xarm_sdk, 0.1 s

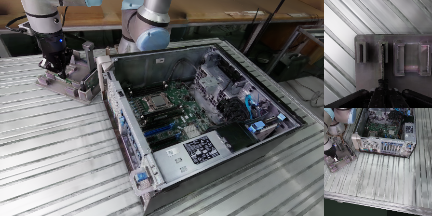R 134 -317 42, 0 0 -100, -71 70 0, 1. Camera 717 -271 494, -55 39 -74, 42 90 16
arm.set_servo_cartesian([134.4, -316.6, 42.3, -180.0, -0.2, -134.7])
arm.set_gripper_position(10)

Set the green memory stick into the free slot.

arm.set_servo_cartesian([134.4, -316.8, 45.1, -180.0, -0.2, -134.9])
arm.set_gripper_position(0)
